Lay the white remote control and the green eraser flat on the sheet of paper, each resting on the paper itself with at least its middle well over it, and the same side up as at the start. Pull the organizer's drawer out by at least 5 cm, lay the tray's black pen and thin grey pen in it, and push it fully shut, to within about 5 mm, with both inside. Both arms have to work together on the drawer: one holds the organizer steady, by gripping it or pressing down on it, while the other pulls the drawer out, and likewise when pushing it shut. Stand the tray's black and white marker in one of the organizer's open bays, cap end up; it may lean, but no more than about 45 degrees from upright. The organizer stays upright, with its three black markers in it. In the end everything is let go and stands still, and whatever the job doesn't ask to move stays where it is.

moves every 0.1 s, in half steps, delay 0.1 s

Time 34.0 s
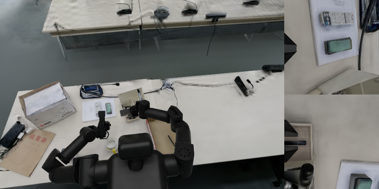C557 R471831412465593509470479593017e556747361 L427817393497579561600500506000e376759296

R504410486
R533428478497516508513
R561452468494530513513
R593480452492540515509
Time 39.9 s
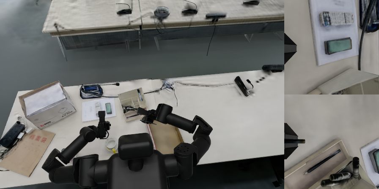C557 R495815398455589513512492599008e584750347 L427817393497579561600500506000e376759296

R397490561507448481493
R412490557507454481493
R427492551506462483493
R451496538504474488493e423482522
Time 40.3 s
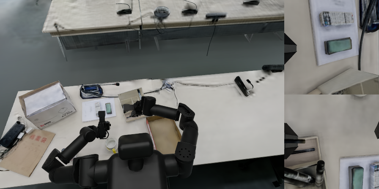C557 R475814409464593501477490597008e564742362 L427817393497579561600500506000e376759296

R466496526503484492493e446492511
R484500512501494496493
R493498505
hold
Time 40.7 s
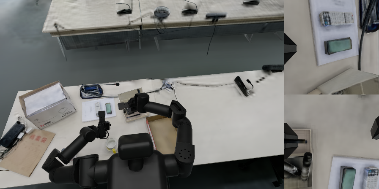C557 R471814412468595500470490595008e556740364 L427817393497579561600500506000e376759296

hold
hold
R500506498515500506493
R500514498531500510493
R505530491527500510493
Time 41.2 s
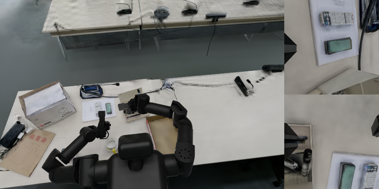C557 R471815413463592514471474592008e559742363 L427817393497579561600500506000e376759296

R501538490521498509493
R503550494510500503493
R502556498
R499550506
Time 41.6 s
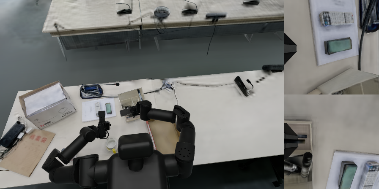C557 R471823412461590520471467590008e561747360 L427817393497579561600500506000e376759296

R499544508
R497540510
R497538510
R497532508
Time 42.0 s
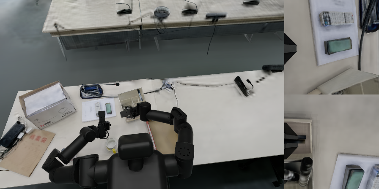C557 R470831414461590520471467590008e558750359 L427817393497579561600500506000e376759296

R499528508
R499518506
R500510502
R500504500500500500514
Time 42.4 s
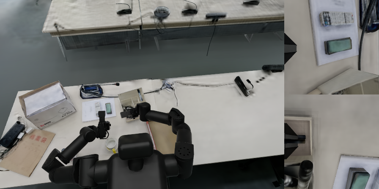C557 R470835416461590520471468590008e556752359 L427817393497579561600500506000e376759296

R500502500500500500510
R500502500500500500507
hold
hold
